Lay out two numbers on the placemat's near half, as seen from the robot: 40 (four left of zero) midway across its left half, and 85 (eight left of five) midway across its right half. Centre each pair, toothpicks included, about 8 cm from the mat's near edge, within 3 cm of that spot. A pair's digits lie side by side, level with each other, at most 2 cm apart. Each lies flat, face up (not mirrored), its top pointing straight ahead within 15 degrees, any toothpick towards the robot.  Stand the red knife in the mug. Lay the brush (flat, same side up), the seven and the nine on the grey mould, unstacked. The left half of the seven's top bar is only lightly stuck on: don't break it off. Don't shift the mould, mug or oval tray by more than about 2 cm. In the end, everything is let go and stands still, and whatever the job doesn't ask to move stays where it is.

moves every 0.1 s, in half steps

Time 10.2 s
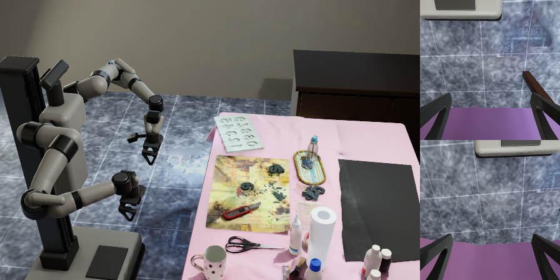C534 R429827607499600504518496598089e361768555 L440828696495600499514501599089e395751763

R505480507500498500500 L500484514
R508462515500496500500 L498468531500496500500
R520430523500494498500e534450497 L500440555500494498500
R527410530498492498500e545438501 L500422569502492498500
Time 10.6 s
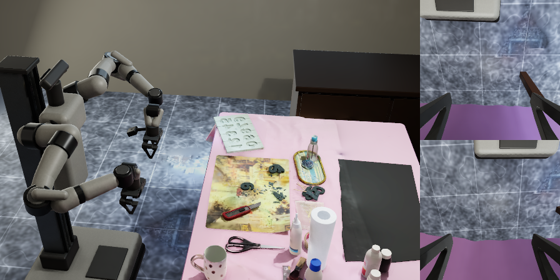C534 R430817610497600504515496599090e365763555 L439821703495600498511502599089e391741764

R535392529497490496500 L500414581504490497500
R539388529497490494500 L498412581501490496500
R532394536500490498500 L498410581501490496500
R533392533497490496500e544392524 L500410581504490497500
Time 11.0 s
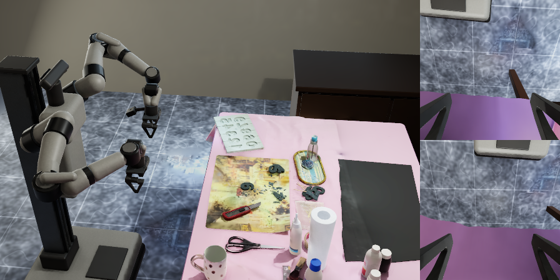C534 R435797616497600502508498600090e374749557 L438804718496600499506501600089e380719761

R539386531495490495500 L502410583504490497500
R538382537499488494500 L502410583501490496500
R534390537499488494500 L502410581499488496500e451464485
R529396534497488494500 L502410581501488496500e458474488
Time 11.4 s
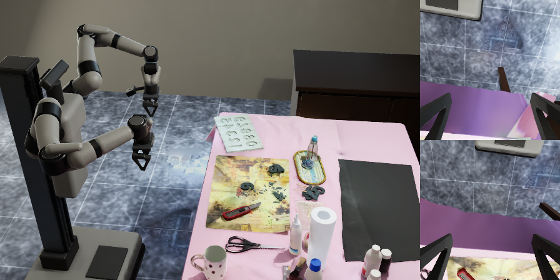C534 R442775623499600501502499600090e381729564 L438787735497600500499500600089e371709758

R520432523497492496500e510424541 L502438552501492496500
R510466513497496496500e502454526 L502462530
R501488510 L498478516
R501492508 L502478516498496498500
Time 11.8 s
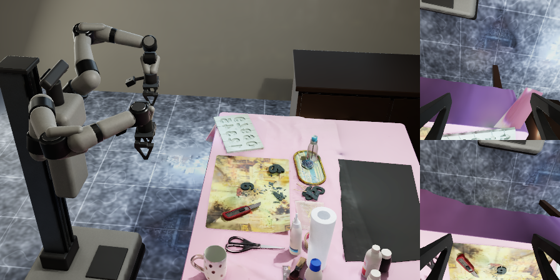C534 R444768625501600499500501600090e382719570 L438780741498600501496499600089e367707757

R501494508502496502500 L502478514
R501494506e497472521 L502478514
R503496504e495464523 L502480512
R505490507 L501484510
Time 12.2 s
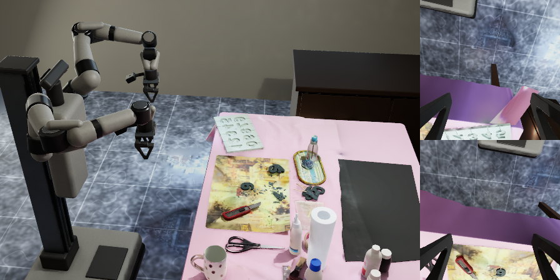C534 R444767625500600498499502600090e381715573 L438777744499600501495499600089e367706756

R505488509 L499486508
R501496506 L501486508498496498500
R501498504e495474519 L501484508
R499500504e493470523 L501486508
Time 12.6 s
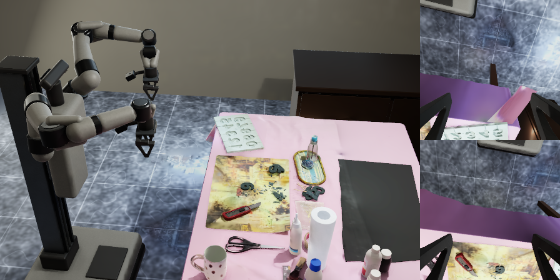C534 R444766625499600499499501600090e381713575 L438775746499600500494500600089e366705756

R501496506 L501488506
R501496508 L501488506e501488492
R501502504 L501488506e501486490
R501504504e495478521 L496494511
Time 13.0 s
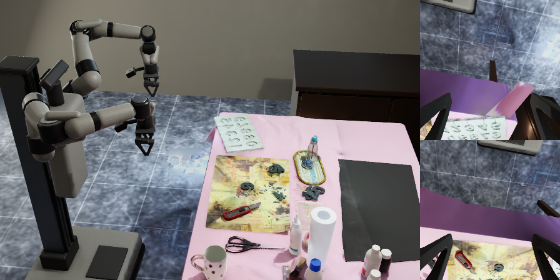C534 R445765626500600500499500600090e380710576 L438772747501600500493500600089e366703754

R500504502e494474525 L495500505
L499496504
R501494506 L499494506500498500500
R498504498 L499492508
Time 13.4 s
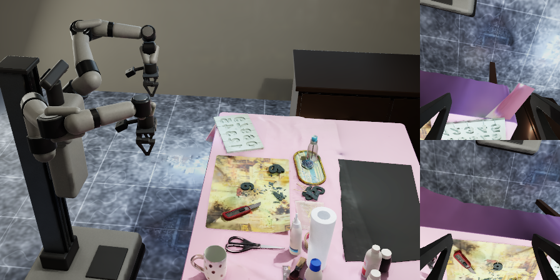C534 R445765626501600500498500600090e379708579 L438771748500600500493500600089e366703754

R498504498e493480519 L499492508
Re493478521 L499494508
R502496500 L501498504
hold
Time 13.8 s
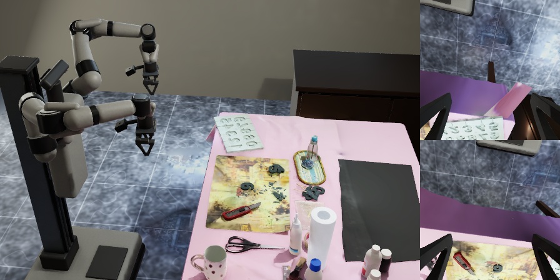C534 R445765626500600500498500600090e379705581 L438771749500600501493499600089e366703754

hold
hold
hold
hold
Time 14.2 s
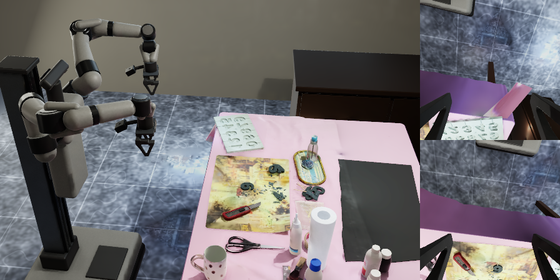C534 R445765626500600500498500600090e379705581 L438771749500600501493499600089e366703754

hold
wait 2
B505500498
B510500495
B515499493
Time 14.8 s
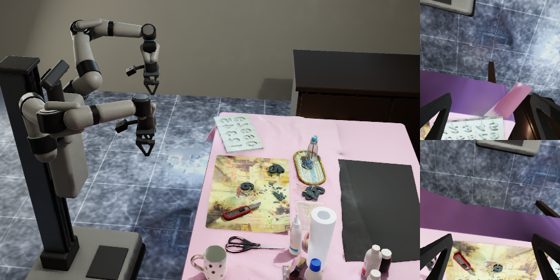C534 R445765626500600500498500600090e379705581 L439771749500600500493500600089e367703754

B518499491
B519499490
B519499490
B519499490
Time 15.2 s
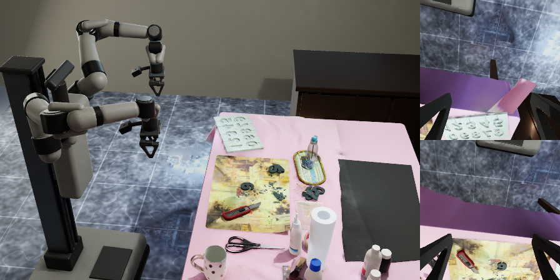C534 R449765623500600500500500600090e382705580 L445771746500600500495500600089e374703753

B519498491
B519498491
B519498491
B519498490
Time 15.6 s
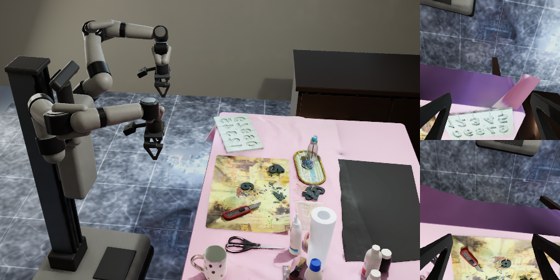C534 R453765620500600500502500600090e386705578 L452771743500600500497500600089e380703752

B519498490
B519498490
B519498491
B519498491
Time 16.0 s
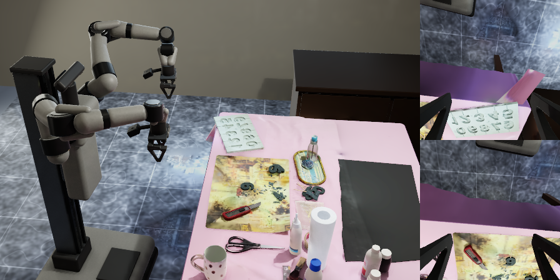C534 R457765617500600500504500600089e389705576 L458771740500600500499500600089e387703750

B519498491
B519498490
B519498490
B519498490
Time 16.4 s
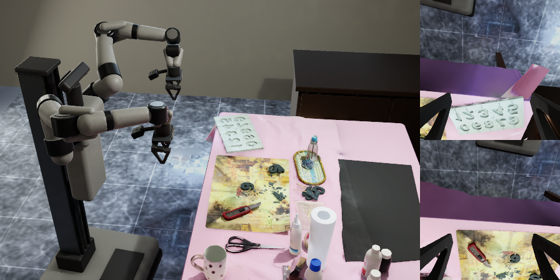C534 R461765614500600500507500600089e392705575 L465771737500600500501500600089e393703748

B519498490
B520498491
B520498491
B520498491
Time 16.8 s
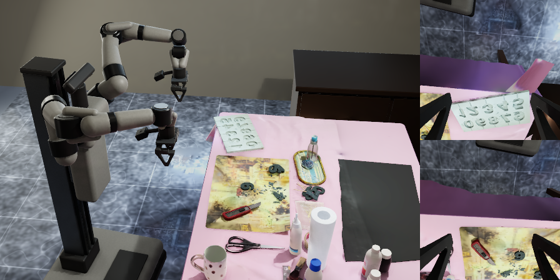C534 R465765611500600500509500600089e395705573 L471771734500600500503500600089e400703746

B519498491
B519498490
B519498490
B519498490
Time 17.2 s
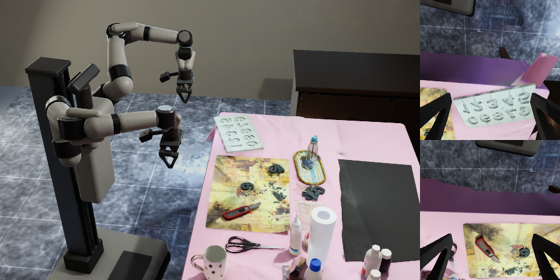C534 R469765608500600500511500599089e398705571 L477771730500600500505500600089e407703744

B519498491
B519498491
B519498491
B519498490
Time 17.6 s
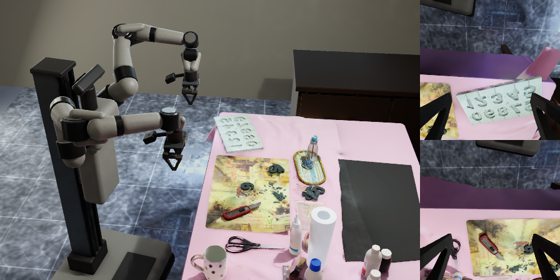C534 R472765604500600500513500599089e401705569 L483771727500600500507500600089e413703742

B519498490
B519498490
B519498491
B520498491
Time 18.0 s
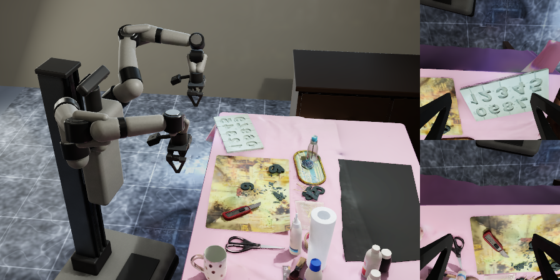C534 R476765601500600500515500599089e403705567 L490771723500600500509500600089e419703740

B520498491
B520498490
B519498490
B519498490
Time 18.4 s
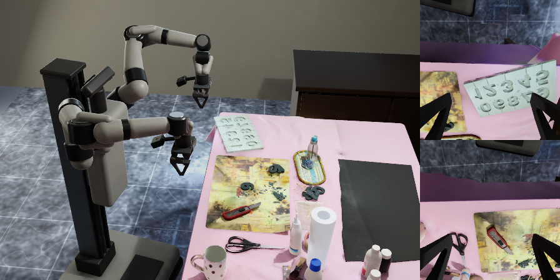C534 R480765597500600500517500599089e406705565 L496771719500600500511500599089e426703738

B519498490
B519498491
B519498491
B519498491
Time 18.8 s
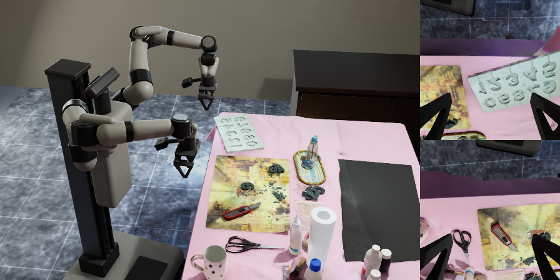C534 R483765594500600500519500598089e409705563 L502771715500600500513500599089e432703735

B519498490
B520498490
B520498490
B520498491
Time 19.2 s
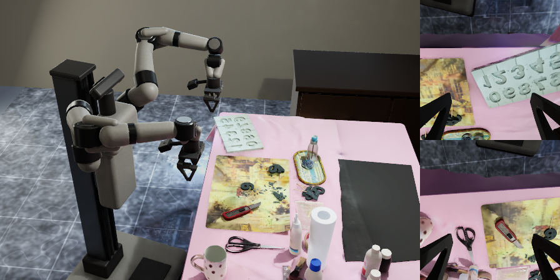C534 R486765590500600500521500598089e412705561 L507771711500600500515500599089e438703732

B519498491
B519498491
B519498491
B519498491
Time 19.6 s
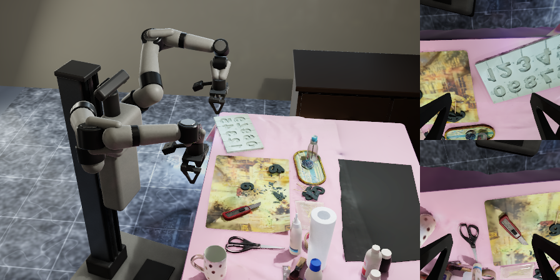C534 R490765586500600500523500597089e415705559 L513771707500600500517500599089e445703730

B520498490
B520498490
B520498490
B519499490
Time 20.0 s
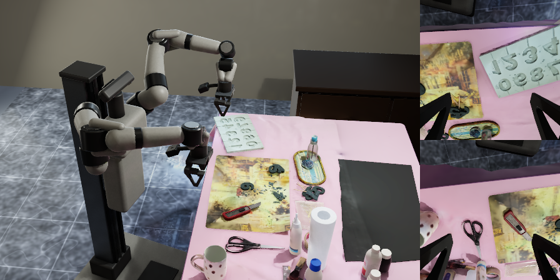C534 R493765582500600500525500597089e417705556 L519771703500600500519500598089e451703727

B519499490
B519499491
B519498491
B520498491
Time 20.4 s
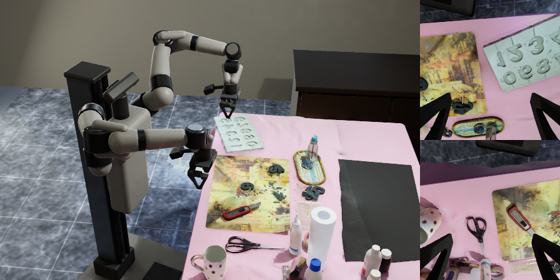C534 R496765579500600500527500596089e420705554 L525771698500600500521500598089e457703724

B520498490
B520498490
B519498490
B519498491
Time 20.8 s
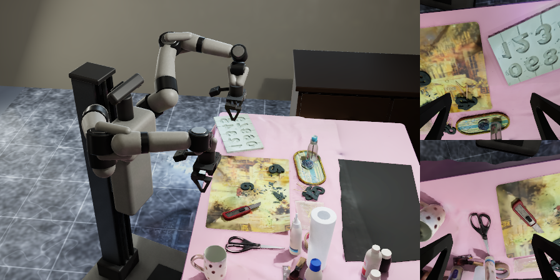C534 R499765575500600500529500596089e423705552 L530771694500600500523500597089e463703720

B519498491
B519498491
B520498490
B520498490
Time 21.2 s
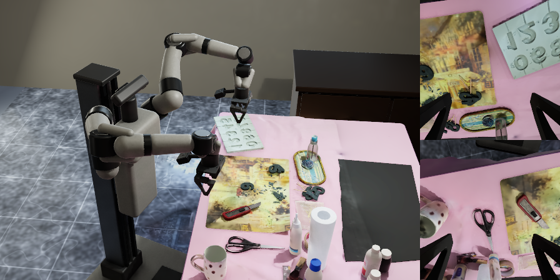C534 R502765571500600500531500595089e425705549 L535771689500600500525500597089e469703717

B520499490
B519499490
B519499491
B519498491
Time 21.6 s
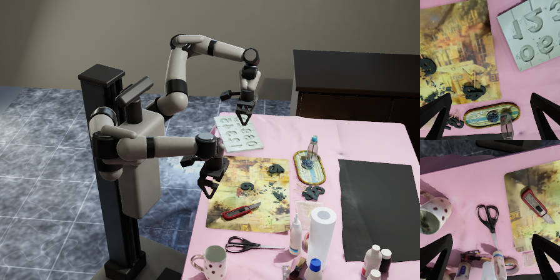C534 R505765567500600500532500595089e428705547 L541771684500600500527500596089e475703714

B519498491
B520498491
B520498490
B520498490
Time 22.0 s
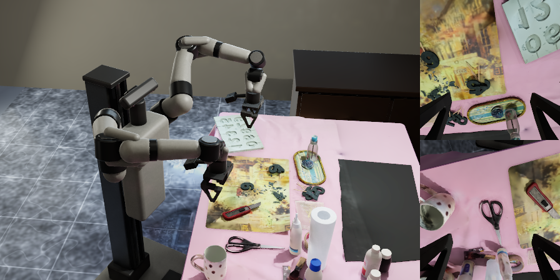C534 R508765563500600500534500594089e430705544 L546771679500600500529500596089e481703710

B520498490
B519498490
B519499491
B519499491
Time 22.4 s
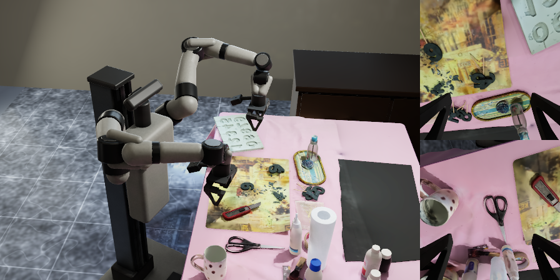C534 R511765558500600500536500593089e432705542 L551771674500600500531500595089e486703707

B519499491
B520498490
B520498490
B520498490
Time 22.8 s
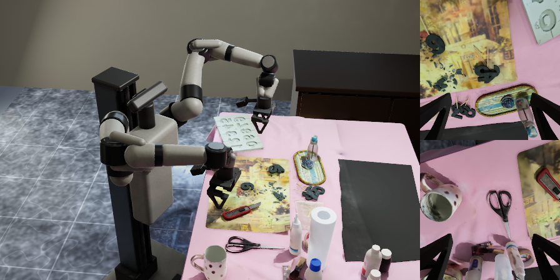C534 R513765554500600500538500592089e435705539 L556771669500600500533500594089e492703703

B520498490
B519499491
B519499491
B519499491
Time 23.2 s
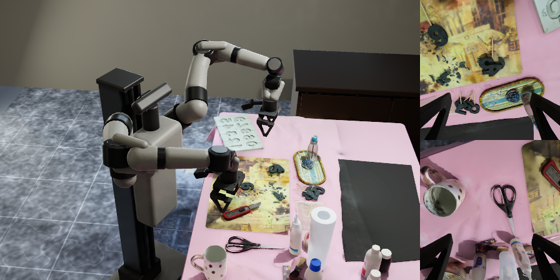C534 R516765550500600500540500592089e437705536 L561771664500600500535500594089e498703699

B520498491
B520498490
B520498490
B520498490
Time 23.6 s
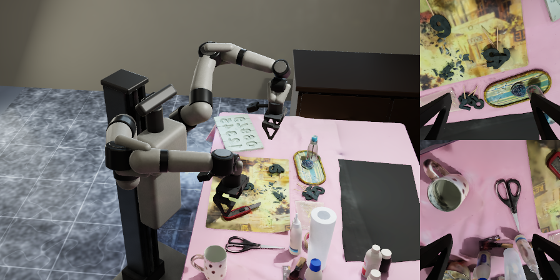C534 R518765545500600500542500591089e439705534 L566771659500600500537500593089e503703695

B519498490
B519499491
B519499491
B515499494
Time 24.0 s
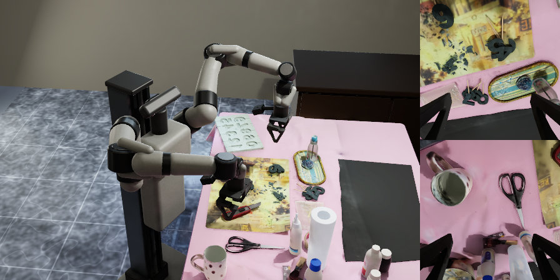C534 R521765541500600500544500590089e441705531 L570771654500600500539500592089e508703691

B510499497
B505499498
hold
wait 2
R504514509500494503500e512506496
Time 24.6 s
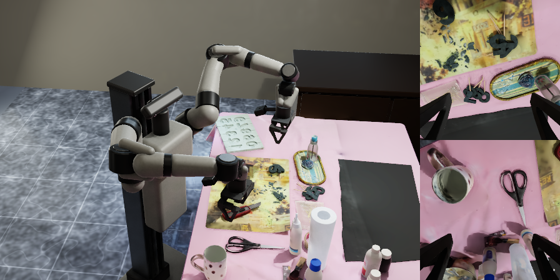C534 R522765540500600500544500590089e444706530 L572771652500600500539500592089e510703690

R509552533497478510500e539522489
R514600571494456516500e575544481
R513634614496436518500e605570478
R510642651501422514500e619592483
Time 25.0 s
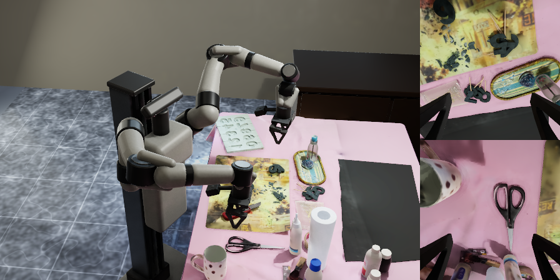C534 R524785553492599492514509599089e457715527 L572771652500600500540500592089e510703690

R506630671507418507500e620606495
R502604679513422498500e607610508
R499572672516432491500e590602519
R496540644516446488500e567584521
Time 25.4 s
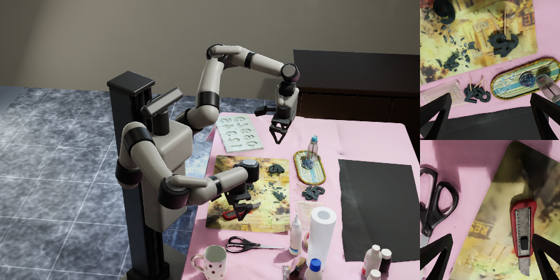C534 R525805585497600495465503594089e476734528 L572771652500600500540500592089e510703690

R497518594514466492500e539554516
R499504540508486497500e516522508
R501500509
hold
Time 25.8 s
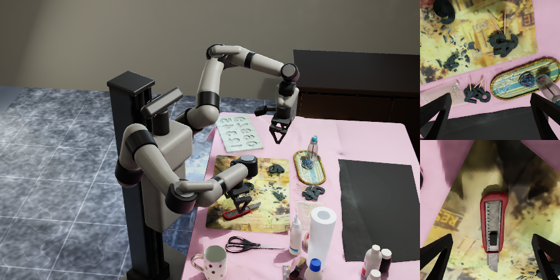C534 R524807594500600499455500589089e481740530 L572771652500600500539500592089e510703690

hold
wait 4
R501510502500500500467
R500520503500500500467
R498526504500500500481
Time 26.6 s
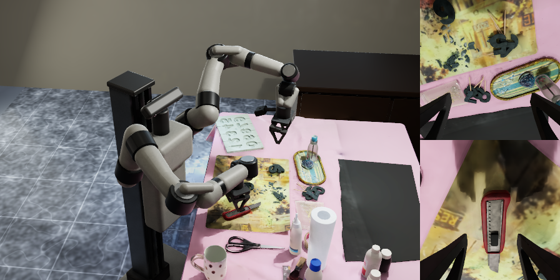C534 R525808594501600499455501589055e481741530 L572771652500600500539500592089e510703690

R499528506
R499530506
R501530504
R500526503
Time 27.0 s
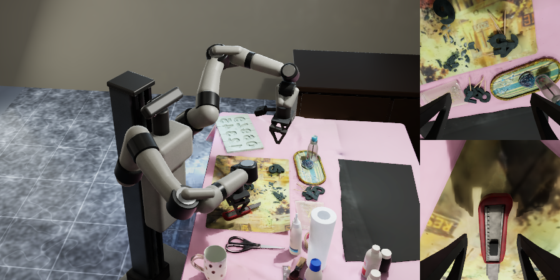C534 R525813594501600500454501589056e481746530 L572771652500600500539500592089e510703690

R498524501e502510503
R498524501e502508503
R501524502
R500522503
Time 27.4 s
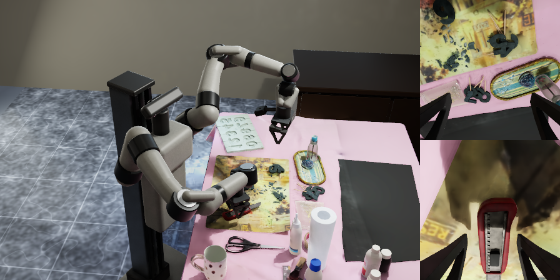C534 R525817594501600499454501589056e482748530 L572771652500600500539500592089e510703690

R498522504
R498514504
R500508503
R500504503
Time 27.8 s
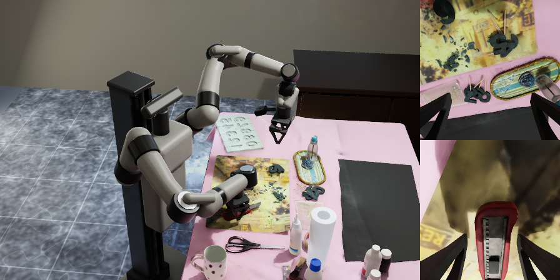C534 R525819594501600499454501589056e482750530 L572771652500600500539500592089e510703690

R498504501
R500504503500502500467
R500504503500502500467
R498504501501502502480
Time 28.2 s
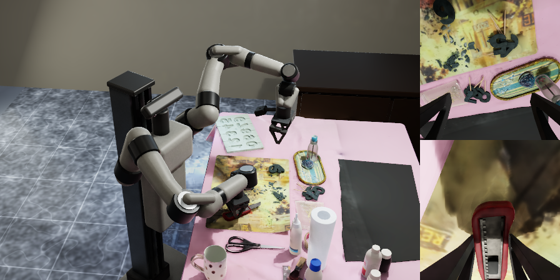C534 R525819594501600500455501589037e482750530 L572771652500600500539500592089e510703690

R498502501500502500486
R498502501500502500486
R497502500498500501486
R497490500
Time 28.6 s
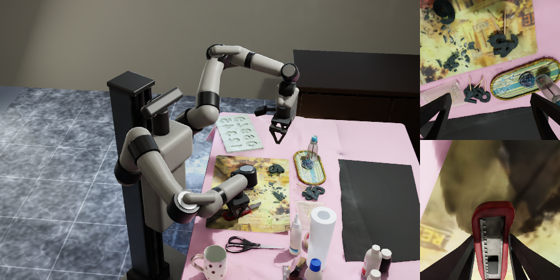C534 R525819594501600500455501589037e482749530 L572771652500600500539500592089e510703690

R497478500
R499456496
R503442490
R504418482
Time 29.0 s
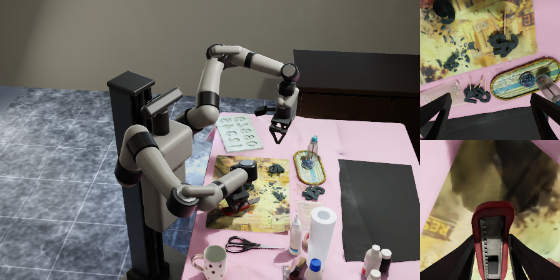C534 R524811594499600500455500589037e481742530 L572771652500600500539500592089e510703690

R499406471
R496394464
R495390462
R494388465
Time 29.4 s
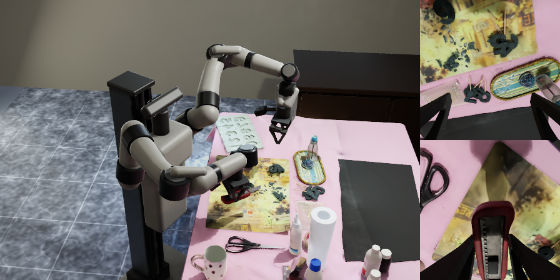C534 R523791588499600499455500589037e475726530 L572771652500600500539500592089e510703690

R494390465
R498432477
R503474488
hold
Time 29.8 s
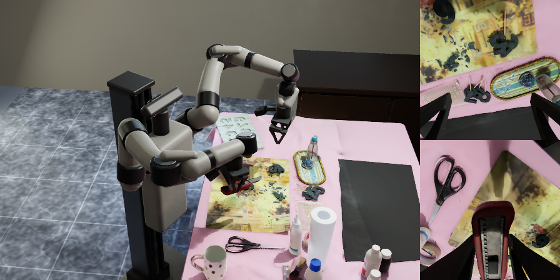C534 R523780585501600498455502589037e470716532 L572771652500600500539500592089e510703690

hold
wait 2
R497496500504502502490e495502496
R496496498508512504490e489504491
R491496494514524509490e478504484
